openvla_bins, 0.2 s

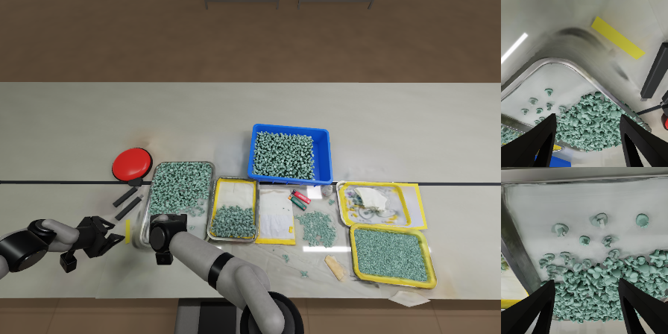R -253 191 686, -1 15 99, -100 0 -1, 55. L -434 212 641, 22 19 96, -76 -58 29, 54. Camera 791, 0 -45 -89

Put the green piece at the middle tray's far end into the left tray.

done
